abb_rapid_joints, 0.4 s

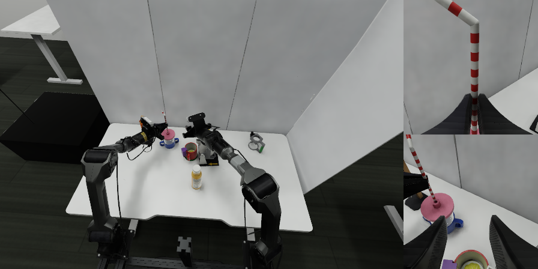R joints 38 115 -96 -6 16 6, 483 36 262, 71 51 -48, 57 -82 -3, 38. L joints 3 121 -71 56 -54 -35, 541 190 189, 77 -63 -13, -63 -77 0, 5. Camera -116 -43 938, 63 3 -77, 8 -100 3
T_ROB_R: MoveAbsJ [37.7,115.0,-95.5,-6.0,15.9,6.2], vmax, fine, tool0;
T_ROB_R: g_MoveTo 38.3;
T_ROB_L: MoveAbsJ [3.3,121.1,-71.2,56.1,-53.8,-34.9], vmax, fine, tool0;
T_ROB_L: g_MoveTo 5.1;

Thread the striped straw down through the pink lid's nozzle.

T_ROB_R: g_MoveTo 38.6;
T_ROB_L: MoveAbsJ [3.2,122.6,-70.6,54.8,-54.8,-33.0], vmax, fine, tool0;
T_ROB_L: g_MoveTo 0.0;
